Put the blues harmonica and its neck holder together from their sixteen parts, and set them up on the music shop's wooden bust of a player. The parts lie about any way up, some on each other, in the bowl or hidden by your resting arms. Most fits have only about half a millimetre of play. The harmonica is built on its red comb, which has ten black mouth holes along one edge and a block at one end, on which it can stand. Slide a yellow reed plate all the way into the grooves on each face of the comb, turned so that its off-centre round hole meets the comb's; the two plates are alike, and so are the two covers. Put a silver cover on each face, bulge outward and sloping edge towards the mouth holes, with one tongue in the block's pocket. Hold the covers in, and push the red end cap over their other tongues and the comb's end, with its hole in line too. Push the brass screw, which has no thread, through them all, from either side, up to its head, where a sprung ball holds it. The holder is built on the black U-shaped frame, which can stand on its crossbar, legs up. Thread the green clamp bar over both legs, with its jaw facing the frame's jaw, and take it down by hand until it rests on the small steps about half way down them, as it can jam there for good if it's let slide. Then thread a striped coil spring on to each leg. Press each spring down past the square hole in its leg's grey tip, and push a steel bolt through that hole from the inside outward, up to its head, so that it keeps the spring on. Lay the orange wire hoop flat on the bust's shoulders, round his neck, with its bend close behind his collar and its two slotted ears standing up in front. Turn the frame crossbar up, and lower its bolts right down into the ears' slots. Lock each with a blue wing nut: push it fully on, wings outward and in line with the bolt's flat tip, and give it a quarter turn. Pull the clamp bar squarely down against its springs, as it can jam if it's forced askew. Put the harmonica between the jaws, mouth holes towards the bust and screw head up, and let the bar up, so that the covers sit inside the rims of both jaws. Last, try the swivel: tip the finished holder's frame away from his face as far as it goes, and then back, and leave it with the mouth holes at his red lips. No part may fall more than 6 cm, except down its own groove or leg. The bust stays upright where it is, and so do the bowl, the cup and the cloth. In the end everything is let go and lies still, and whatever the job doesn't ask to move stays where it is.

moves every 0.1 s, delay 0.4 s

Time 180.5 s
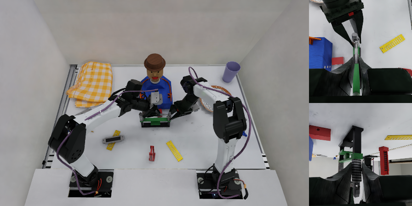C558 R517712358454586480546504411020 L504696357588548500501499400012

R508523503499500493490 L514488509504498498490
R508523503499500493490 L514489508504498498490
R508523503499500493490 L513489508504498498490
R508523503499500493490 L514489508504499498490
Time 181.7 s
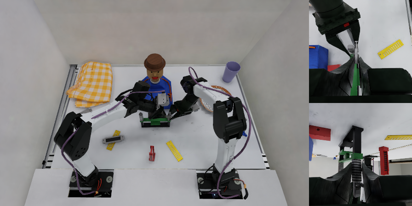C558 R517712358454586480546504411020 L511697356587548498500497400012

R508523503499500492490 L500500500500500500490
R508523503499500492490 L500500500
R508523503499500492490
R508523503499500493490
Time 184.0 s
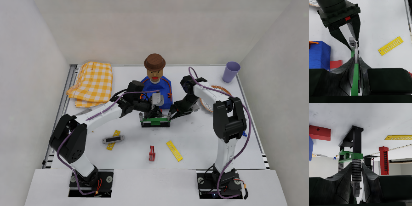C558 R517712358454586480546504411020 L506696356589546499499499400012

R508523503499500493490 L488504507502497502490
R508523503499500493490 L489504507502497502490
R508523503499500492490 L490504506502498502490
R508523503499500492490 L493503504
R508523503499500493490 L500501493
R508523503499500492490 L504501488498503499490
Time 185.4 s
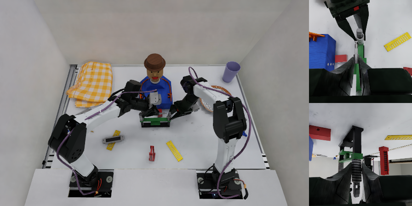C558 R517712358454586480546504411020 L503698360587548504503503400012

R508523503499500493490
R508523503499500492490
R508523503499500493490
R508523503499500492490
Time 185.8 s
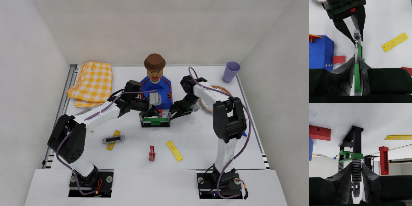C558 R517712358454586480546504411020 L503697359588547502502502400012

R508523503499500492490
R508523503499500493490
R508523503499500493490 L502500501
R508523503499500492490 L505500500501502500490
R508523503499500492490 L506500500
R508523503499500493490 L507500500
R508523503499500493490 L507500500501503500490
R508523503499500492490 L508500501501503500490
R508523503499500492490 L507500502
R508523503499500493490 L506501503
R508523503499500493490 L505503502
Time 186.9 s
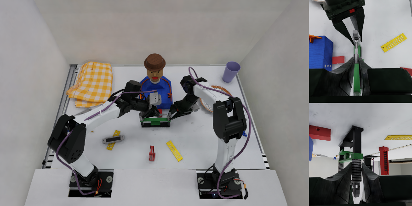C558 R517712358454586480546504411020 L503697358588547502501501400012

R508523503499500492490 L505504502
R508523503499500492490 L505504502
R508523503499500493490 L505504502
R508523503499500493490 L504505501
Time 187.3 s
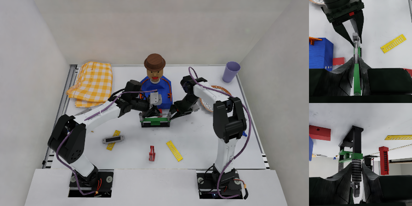C558 R517712358454586480546504411020 L504696358589546501501501400012

R508523503499500492490 L502505500
R508523503499500492490 L500503499
R508523503499500493490
R508523503499500493490
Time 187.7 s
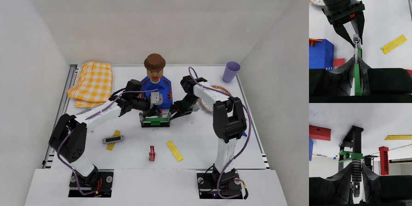C558 R517712358454586480546504411020 L505696359589546501500502400012

R508523503499500492490
R508523503499500492490
R508523503499500493490 L499499502
R508523503499500493490 L499499503
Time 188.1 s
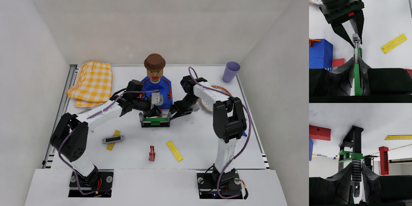C558 R517712358454586480546504411020 L505697358588547500499501400012

R508523503499500492490 L500500502
R508523503499500492490 L501501501
R508523503499500492490 L501502500
R508523503499500493490 L502502500
R508523503499500493490 L503502500
R508523503499500492490 L504502501
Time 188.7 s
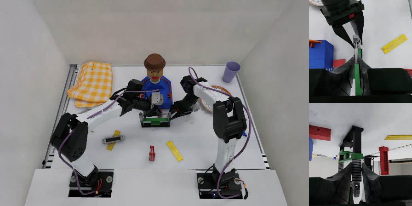C558 R517712358454586480546504411020 L506697359588547500498502400012

R508523503499500492490 L506502501
R508523503499500492490 L507502501
R508523503499500493490 L507502501
R508523503499500493490 L507501501
R508523503499500493490 L509501501
R508523503499500493490 L510501501
R508523503499500493490 L509501501
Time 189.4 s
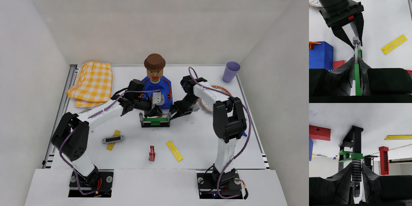C558 R517712358454586480546504411020 L507697358588547499498502400012

R508523503499500493490 L509501501
R508523503499500493490 L509501501
R508523503499500493490 L508500501
R508523503499500493490 L509501501
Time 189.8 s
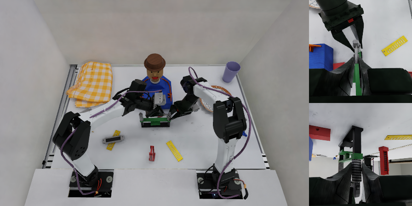C558 R517712358454586480546503411020 L509697358588547498497503400012

R508523503499500493490 L510501501
R508523503499500493490 L508501502
R508523503499500493490 L508501502
R508523503499500493490 L500500500500500500490
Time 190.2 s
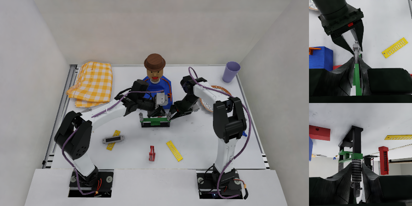C558 R517712358454586479546503411020 L511697358588547498497503400012

R508523503499500493490
R508523504499500493490
R508523504499500493490
R508523503499500493490 L501500500
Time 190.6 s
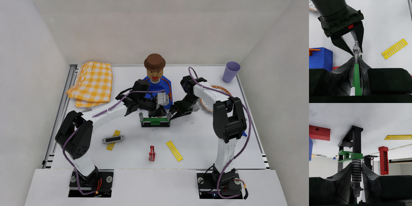C558 R517712358454586479546503411020 L512697358588547498497502400012

R508523503499500493490 L502500500
R508523503499500493490 L504499499
R508523504499500493490 L506499499
R508523503499500492490 L507499500
R508523503499500492490 L507499501
R508523503499500493490 L509499500
R508523504499500493490 L510499500
R508523503499500493490 L511499500
R508523503499500492490 L511499500
R508523503499501492490 L511499500
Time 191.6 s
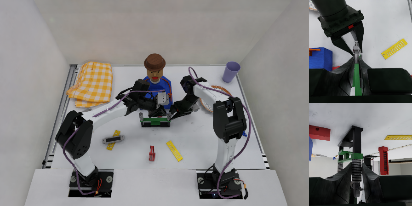C558 R517712358454586479546504411020 L512697358588548498497501400012

R508523504499501492490 L511499500
R508523504499501492490 L511499500
R508523503499500493490 L511499500
R508523503499500493490 L511499500
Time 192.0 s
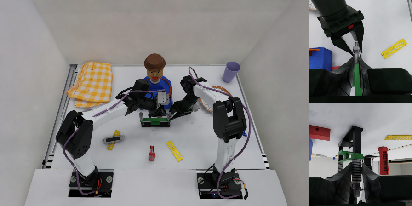C558 R517712358454586479546504411020 L512697358588548498497501400012

R508523503499500493490 L511499500
R508523503499501492490 L511499500
R508523503499501492490 L511499500
R508523503499501492490 L508499501
R508523503499500492490 L505499502
R508523503499500493490 L504499502
R508523504499505493490 L503499502
R509523504498509493490 L501499502
R509523504498514493490
R509524503498517493490
R509524503497518493490
R509524503497518493490
R509524503496516493490
R509524502495516493490
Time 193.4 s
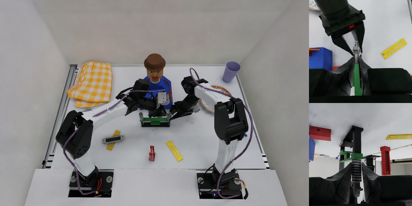C558 R517712358452586483541504409020 L512697358588548498497501400012

R508524502495512493490
R508524502495509493490
R508524502495506492490
R508524502496504492490
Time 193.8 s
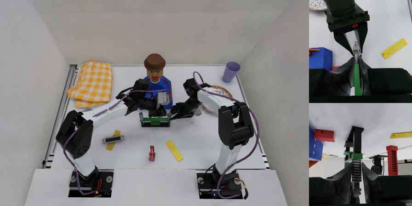C558 R517712358450586490528505404020 L512697358588548498497501400012

R508524502496504493490
R508524502496504493490
R508524502496504493490
R508524502496504493490
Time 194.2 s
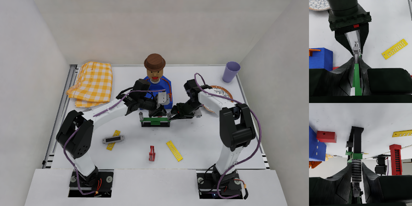C558 R517712358450586492523504403020 L512697359588548498497502400012

R508524502496504493490 L502500499
R508524502496504493490 L504501498
R508524502496504493490 L505501498
R508524501496503493490 L506501498
R508524501496503493490 L507501498
R508524502497504493490 L507501499
R508524502497503493490 L507501499
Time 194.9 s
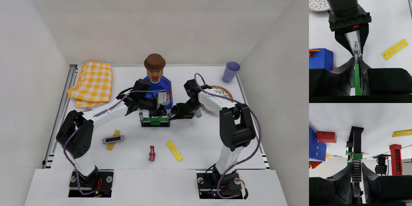C558 R517712358450586492523504403020 L512697359588547498497502400012

R508524502497503493490 L508501499
R508524502496503493490 L507501499
R508524502496503493490 L507501499
R508524502496503493490 L507501499
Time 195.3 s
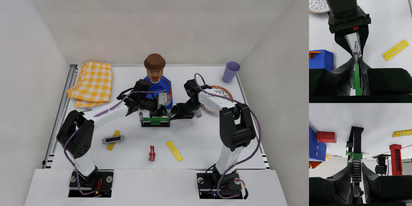C558 R517712358450586492522504403020 L513697359588547498496503400012

R508524502497503493490 L507501499
R508524502496503493490 L507501499
R508524502496503493490 L507501499
R508524502497503493490 L500500500500500500490
R508524502497503493490
R508524502497503493490
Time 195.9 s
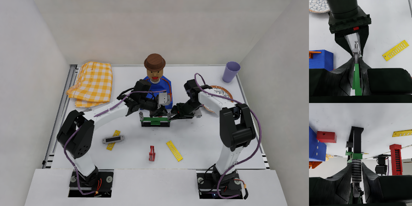C558 R517712358450586492522504403020 L514697359588547498497503400012

R508524502497503493490
R507519501497503494528 L500500500500500500529
R505513501498502495528 L500500500500500500529
R504509501498502496526 L500500500500500500526
R499495501499501501500 L496504500
R496488501500501503500 L493505500497499502500
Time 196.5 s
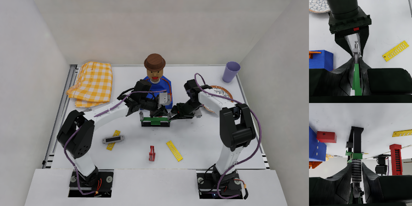C558 R517712358450586492522504403020 L514697359588547499497503400012

R495485500500500504500 L493505500497499503500
R494483500500500505500 L494505499497499502500
R493480500500500505500 L495505499497499502500
R492478499500500506500 L496503500
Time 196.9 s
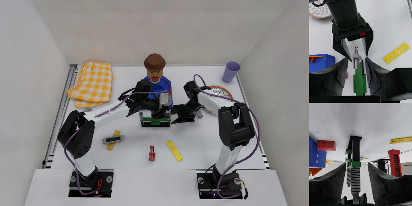C558 R519716358454589492522502403046 L516696358590545499496506400039

R493478500500500506500 L497503500
R493478501501500506500 L498502500
R493478501501500506500
R493478501501500506500
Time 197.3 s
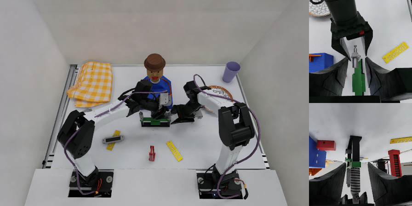C558 R519716358454589491522502403046 L515696358589546498496504400039

R493478501501500506500
R493478502501500506500
R494480502501500505500
R495485503501500504500
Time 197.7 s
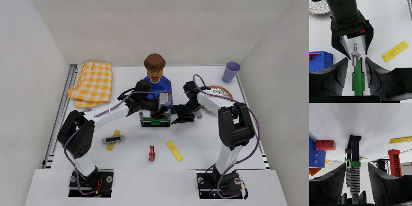C558 R519716358454589491523502403046 L514697358589546498496503400039

R498493501
hold
R501502500
R501503501
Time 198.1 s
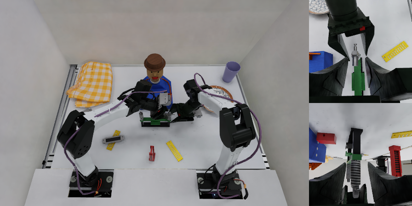C558 R517711358451587493523504403046 L514697358589546498496503400039

R501503501
R501503501
R501503501
R501503501
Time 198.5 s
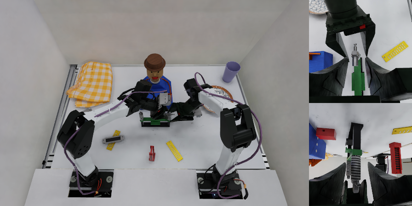C558 R517710358450586492523504403046 L514697358589546498496503400039

R501503500
R501503500
R501503500
R501503500
R501503500
R501502500
R501502500
R501502500
R501502500
R504498501 L488495500
R507495503 L476489501
R508491503 L467478504487493504500
R509487503 L464466503475486507500
R509485503 L466451499463480510500
R509485501 L469441496455475510500
R509484501 L466451487447471512500
R509483501 L463470479440468514500
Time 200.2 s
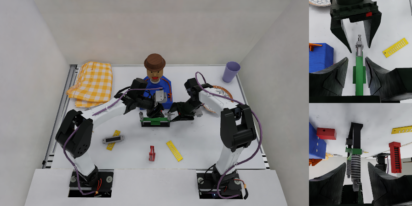C558 R518709358450586492523504403047 L508697361587549499502495400039

R508481501 L463488474435467516500
R508480501 L464494473434465517500
R509480501 L466496476437464516500
R510481500 L468497479439463516500
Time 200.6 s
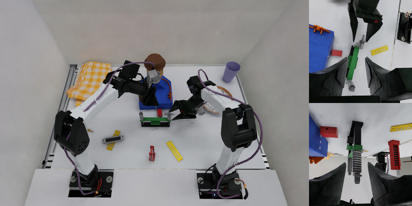C558 R520706359450586491522503403047 L500678366584554503526464410039

R511482501503498501500 L470501483441463517500
R512484501504497501500 L472504488442462517500
R513485503507495501500 L474513491443462518500
R514485504509493502500 L474520493444462519500
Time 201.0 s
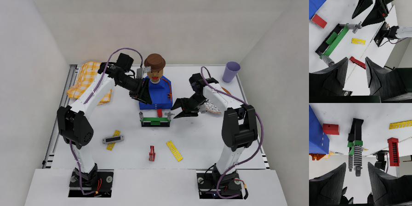C558 R522702360450586491522503403047 L490677363576564495556429457039

R516487505511491502500 L475528495446462519500
R518488506512490502500 L475536496446463520500
R519489506513489501500 L475544492447465520500
R519490507514489501500 L477548491449467520500
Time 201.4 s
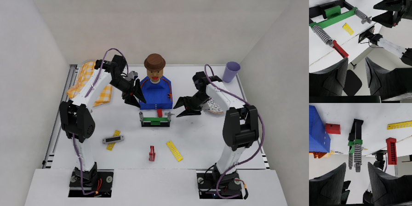C558 R525701361450586492524505403047 L482680363571569485571432520039

R519491506514488501500 L487544486459475517500
R519492506514488501500 L497538484469482514500
R523493508516487500500 L501523487482490510500
R526493509518485500500 L501512491490495507500
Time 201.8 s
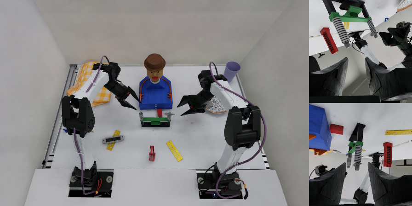C558 R531700363450586495531513406047 L475690365567570476562465570039

R534495511522482499500 L501505493494499505500
R541497513525479498500 L500503492495501504500
R555502515531473495500 L500502490495502504500
R566505517536468493500 L500502489495502504500
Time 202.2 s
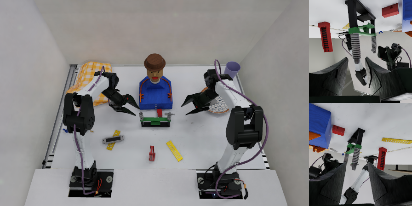C558 R537700364449586499539522411047 L473701363566569469548493587039

R578511517540463488500 L500501490496502504500
R586515516543459485500 L499501491496501503500
R589520513542456480500 L498500494497501502500
R591523510541455477500 L498500496
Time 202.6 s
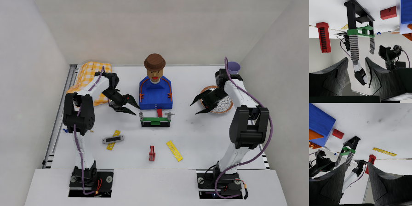C558 R550701366450586507553537424047 L473701363565569470547494588039

R591528505537455474500 L498499497
R591531501534456472500
R591534495530456470500
R591534493528457468500
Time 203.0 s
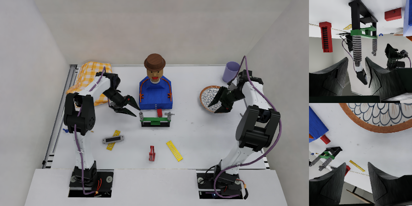C558 R576704370455586524577550461047 L473702361563570467548498588039

R585530492525459468500
R578527492522461468500
R552518497516471476500
R529512501510480484500
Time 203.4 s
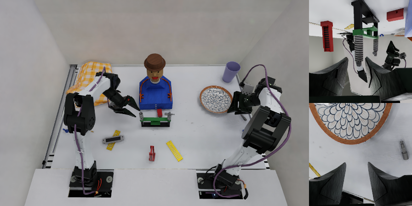C558 R604712368465587536593535505047 L473702361562570466548500587039

R511506504506487491500
R503505504503492495500
R501505503502495497500
R500505502501497498500
